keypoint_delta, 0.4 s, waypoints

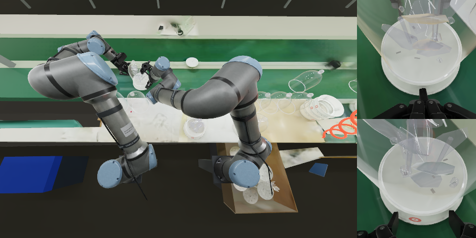R -228 727 555, -47 85 22, 43 0 91, 76. L -369 718 620, 48 85 -22, -42 0 -91, 0. Camera 755, 1 94 33, 100 -1 0

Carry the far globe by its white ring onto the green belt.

R497506500500500504496500496 L500510501502500502498500494
